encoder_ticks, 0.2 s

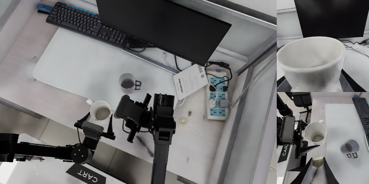R joints 21 109 132 -94 -43 -65, 315 -70 332, -3 73 -68, 100 3 0, 20. L joints -67 97 43 58 -75 8, 291 33 218, 99 12 -2, 12 -99 -6, 80. Camera 192 -175 1147, 26 12 -96, 43 -90 0
2290,3284,3552,973,1557,1304,20,1282,3146,2537,2710,1194,2136,80

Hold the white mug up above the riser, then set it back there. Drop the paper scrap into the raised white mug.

2335,3316,3571,996,1531,1317,0,1282,3138,2543,2761,1196,2148,39
